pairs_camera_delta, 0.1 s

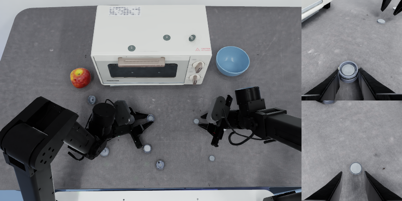R 175 68 799, -60 10 79, 41 -82 41, 30. L -10 65 825, 82 -18 55, 44 80 -40, 26. Camera 779, -1 -44 -90

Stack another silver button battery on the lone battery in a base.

R: position x=-2 y=+0 z=+5 rotation rx=+0.0 ry=+0.0 rz=+0.0 grip=+1 | L: position x=+0 y=+0 z=+0 rotation rx=+0.1 ry=+0.0 rz=+0.0 grip=-5
